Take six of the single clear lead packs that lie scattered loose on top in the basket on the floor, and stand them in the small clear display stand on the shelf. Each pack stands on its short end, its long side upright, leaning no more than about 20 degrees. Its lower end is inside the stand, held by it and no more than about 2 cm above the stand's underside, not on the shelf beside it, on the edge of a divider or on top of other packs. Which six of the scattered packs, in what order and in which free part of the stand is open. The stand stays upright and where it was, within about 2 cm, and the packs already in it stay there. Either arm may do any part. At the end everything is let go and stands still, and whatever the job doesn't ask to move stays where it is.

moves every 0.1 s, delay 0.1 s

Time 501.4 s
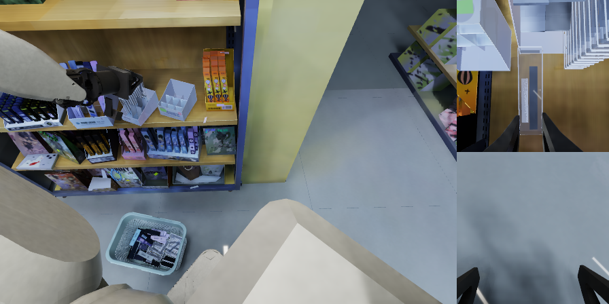C558 R643775256554563556578487439089e573642206 L436610387538552577410502544019e382489300 E540558

L502502512
L502506506
L501508503
L501510502
L501510502
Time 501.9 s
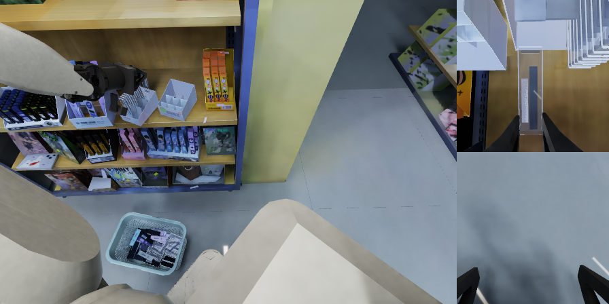C558 R643775256554563556578487439089e573642206 L438611392538551577410502543019e381492302 E540558

L501509503
L501508503
L501506503
L500503502
L499501502
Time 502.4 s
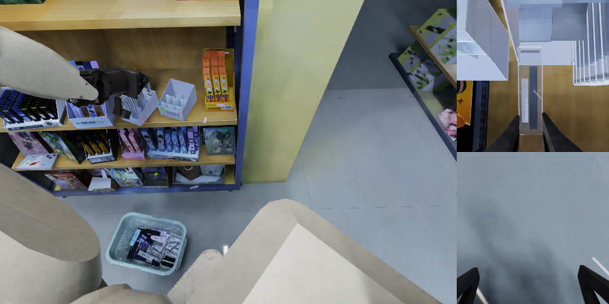C558 R643775256554563556578487439089e573642206 L439615392538552577410502543019e381495304 E540558

L499500502
L499500502
L499500502
L499501501
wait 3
L500504501
L500507501
L500508501
L502509499
L503509498499498500490
L503508498
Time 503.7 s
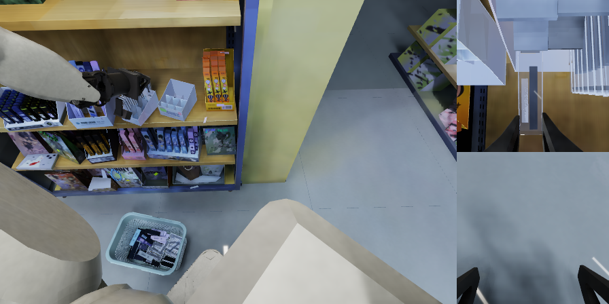C558 R643775256554563556578487439089e573642206 L438617393537552577409501542019e381497306 E540558

L503509497500498500490
L501510497500498501490
L502509496
L502509497499498500490
L501509498
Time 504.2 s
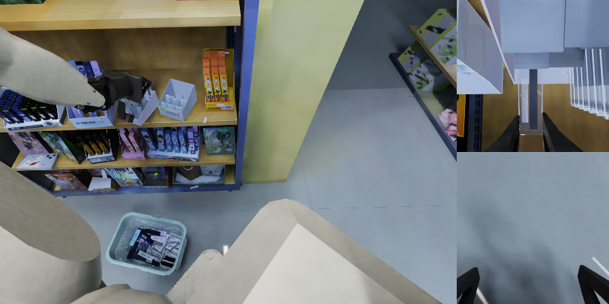C558 R643775256554563556578487439089e573642206 L438619393533552579408499539019e381499307 E540558

L502510497499498500490
L501512496
L501514495498498500490
L500500500500500500490
L500500500500500500490
